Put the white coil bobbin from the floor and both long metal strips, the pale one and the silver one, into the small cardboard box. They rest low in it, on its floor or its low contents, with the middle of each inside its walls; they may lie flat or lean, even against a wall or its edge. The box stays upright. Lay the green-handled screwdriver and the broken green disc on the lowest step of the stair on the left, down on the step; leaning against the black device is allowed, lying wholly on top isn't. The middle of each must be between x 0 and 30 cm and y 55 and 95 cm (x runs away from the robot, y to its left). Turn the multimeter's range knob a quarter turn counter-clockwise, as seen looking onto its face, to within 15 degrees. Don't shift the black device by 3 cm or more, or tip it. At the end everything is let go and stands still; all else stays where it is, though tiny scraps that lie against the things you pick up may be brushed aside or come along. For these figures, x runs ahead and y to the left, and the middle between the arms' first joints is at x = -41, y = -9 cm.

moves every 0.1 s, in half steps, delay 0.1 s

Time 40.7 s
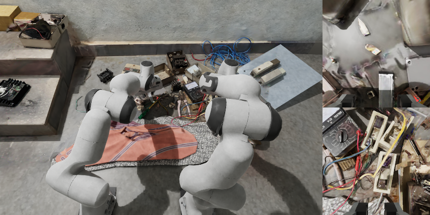C555 R589735430500600500598500480017e565626329 L485776466501600496593501538046e452668368

L513518522509500504500
L512514521507500503500
L512512521507500503500
L510512520507500503500
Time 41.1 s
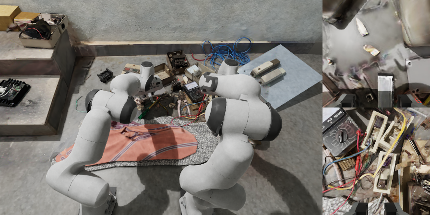C555 R589735430500600500598500480017e565626329 L485777467501600496593500538046e452669369

L510512517507500503500
L507510512
L504506507
hold
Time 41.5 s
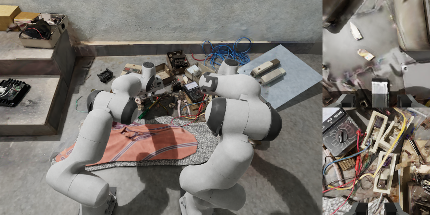C555 R589735430500600500598500480017e565626329 L487779469500600499593501538046e453671369

hold
L497496499
L496496498
L496498498
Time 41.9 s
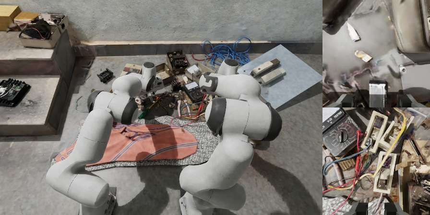C555 R589735430500600500598500480017e565626329 L487779470500600500593500538046e453672370

L496498498
L498498497
L498498497
L498498497
L498498497
L498498497
L500498496
L500498496
L500498496
L500498496
L500498496
L498498497
L502504499
L503510501499498498500
L504516502
L505518504
L505522504
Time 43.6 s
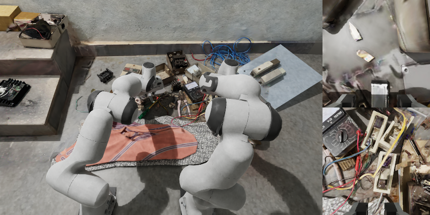C555 R589735430500600500598500480017e565626329 L486779469499600500593501538046e453672369

L506528506
L506528506
L507524508
L506520510
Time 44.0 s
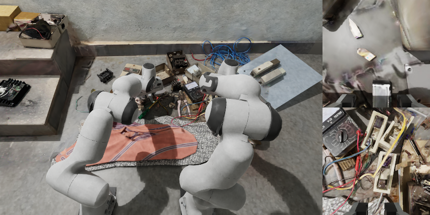C555 R589735430500600500598500480017e565626329 L486781468499600499593501538046e453673370

L507516512
L507514512
L507512512
L508508509
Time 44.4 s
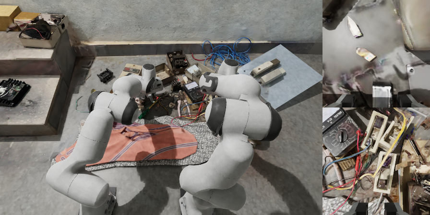C555 R589735430500600500598500480017e565626329 L486782468499600499593501538046e453673370

L507504508
L506502506
L504500502
hold
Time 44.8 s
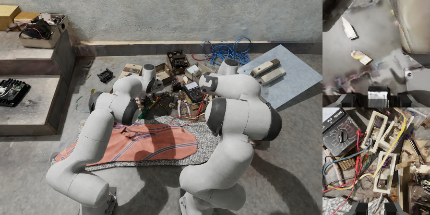C555 R589735430500600500598500480017e565626329 L487783470499600500592501538046e453675371

hold
hold
hold
hold
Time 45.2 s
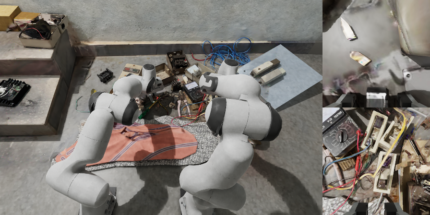C555 R589735430500600500598500480017e565626329 L487783470500600500592500539046e453676371

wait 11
L498498497498500501495
L498498497498500501495
L499498498500500500493
L499498498500500500493
L500498500500500500493
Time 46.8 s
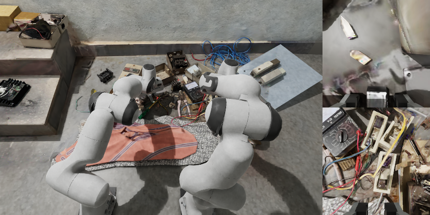C555 R589735430500600500598500480017e565626329 L487784470500600499592500539039e453676371

L500498500500500500493
L500498500500500500495
L500498500500500500493
L500498500500500500493
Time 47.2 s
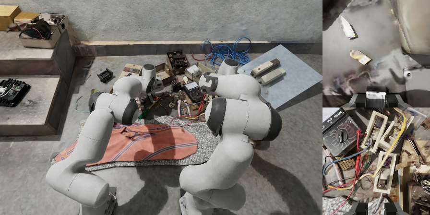C555 R589735430500600500598500480017e565626329 L487784470500600499592500539022e453676371

L499498498500500500495
L499498498500500500495
L491466496500500500506
L484436493
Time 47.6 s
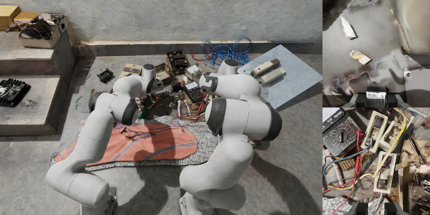C555 R589735430500600500598500480017e565626329 L487783470500600499592500539021e453675370

L453418484506484506500
L421412473512470512500
L403428462513464513500
L399446455514466515500
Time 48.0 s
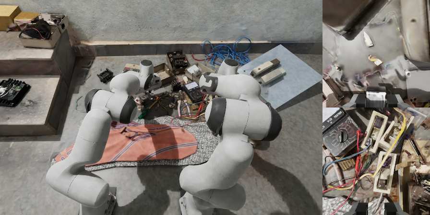C555 R589735430500600500598500480017e565626329 L481773469498600501589501545021e452667368

L404462452514468512500
L428476461513476511500
L429480463513478511500
L426480465514476512500
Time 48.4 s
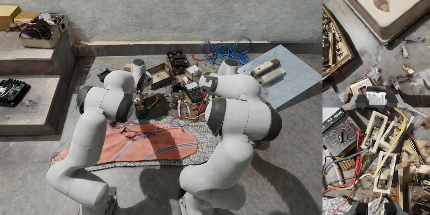C555 R589735430500600500598500480017e565626329 L467767464494600504582503557021e449656362

L416478464515474514500
L432482471514480512500
L429480470516478511500
L427480471517478513500
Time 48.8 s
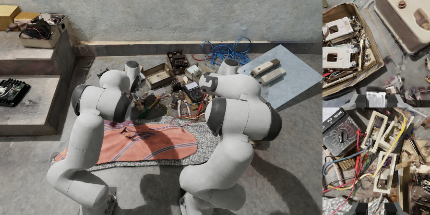C555 R589735430500600500598500480017e565626329 L456764460489599506575504566021e448650358

L418478467517474513500
L434482474514480512500
L431486474516478511500
L428490473517474513500
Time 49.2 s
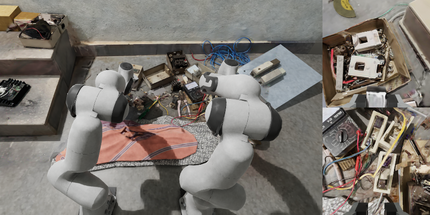C555 R589735430500600500598500480017e565626329 L444762456483598509567505574021e447645355

L417492470518472515500
L437494477516478511500
L441506479516476511500
L447516481517476513500
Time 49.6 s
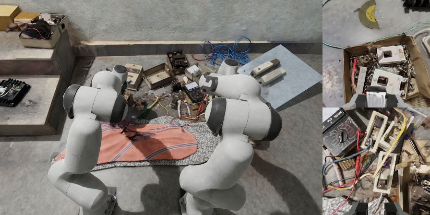C555 R589735430500600500598500480017e565626329 L434761452478597511558504582021e446643352

L449522484517476513500
L462530490516484511500
L474536499512492509500
L482540506510496508500
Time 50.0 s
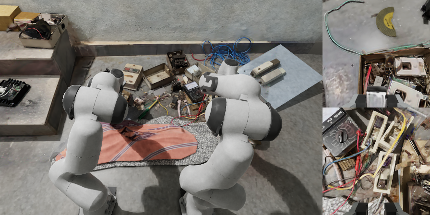C555 R589735430500600500598500480017e565626329 L426763448473596512548503588021e447642351

L487538510509498507500
L489532513509500507500
L490530515509500507500
L493528516509500504500
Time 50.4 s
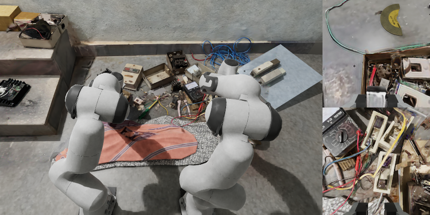C555 R589735430500600500598500480017e565626329 L424767446472595512546503589021e448644353

L494528517509500504500
L496530516509500504500
L499526517508500502500
L500522516508500502500
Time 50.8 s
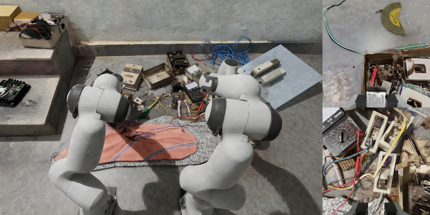C555 R589735430500600500598500480017e565626329 L423770446471595512546503589021e448645354

L501516518508500502500
L501514518508498502500
L501512518508498502500
L501512518508500502500
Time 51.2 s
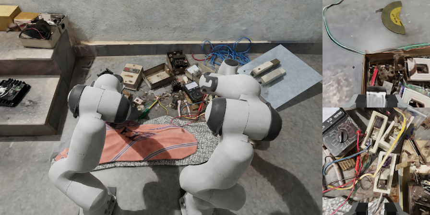C555 R589735430500600500598500480017e565626329 L423771446471595513546503589021e448646355

L502512515505500501500
L501510513
L500504512
L499500510
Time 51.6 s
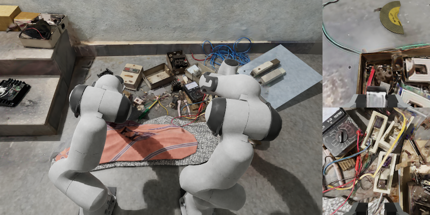C555 R589735430500600500598500480017e565626329 L423772447470594515546500589021e449647356

L499498505
hold
hold
hold
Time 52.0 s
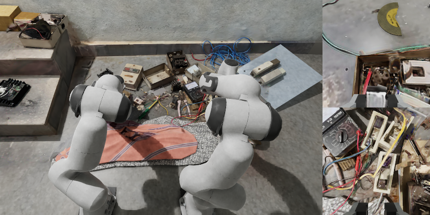C555 R589735430500600500598500480017e565626329 L423772449470594515546500589021e449648356

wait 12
L503472501502500503500
L504444507502502508500
L517432529504502511500
L530428550506502515500
L540438563506500515500
L544460574506500515500
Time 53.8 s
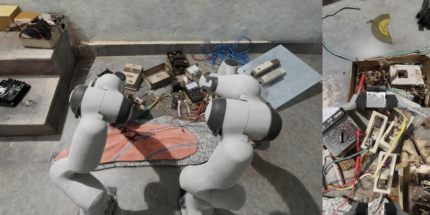C555 R589735430500600500598500480017e565626329 L425765453467593518548500588021e450646354

L545480583507500516500
L539496589507500516500
L533518583506500518500
L527530572506500518500
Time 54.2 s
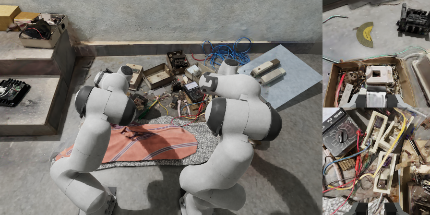C555 R589735430500600500598500480017e565626329 L432760461464591521549499587021e453648354

L523536563505500516500
L517530548504500514500
L513526537503500510500
L509524527502500508500
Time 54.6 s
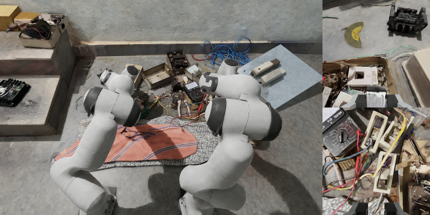C555 R589735430500600500598500480017e565626329 L435764469459588523549500587021e457657359

L506520522
L505518520
L506514518
L505514516
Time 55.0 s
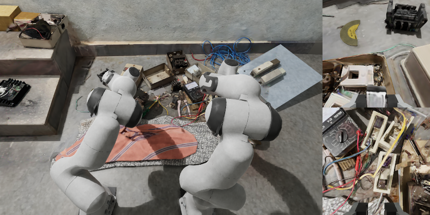C555 R589735430500600500598500480017e565626329 L436768471458587524550501587021e459661361

L504516514
L504518514
L504514514
L505510516
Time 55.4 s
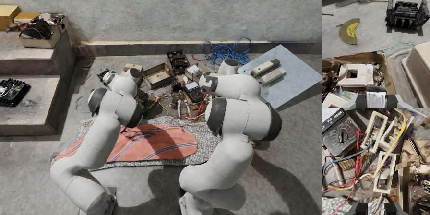C555 R589735430500600500598500480017e565626329 L436771471457587523549501587021e459662362

L506504515
L506502515
L505500513
L505500513
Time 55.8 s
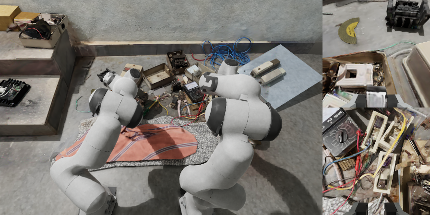C555 R589735430500600500598500480017e565626329 L436771471456587523549502587021e460663362

L504502511
L502502508
L502502503
hold
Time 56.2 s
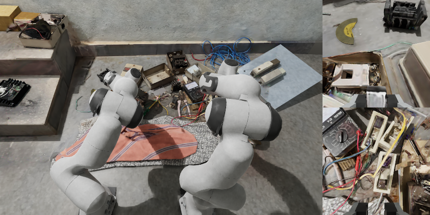C555 R589735430500600500598500480017e565626329 L436771473456587524549501587021e460664362

hold
hold
hold
L499498498500500500514
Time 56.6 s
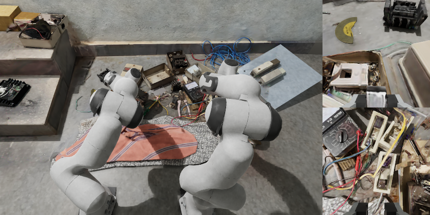C555 R589735430500600500598500480017e565626329 L436772473457587524549500587021e460664363

L499498498500500500510
L499498498500500500506
hold
hold
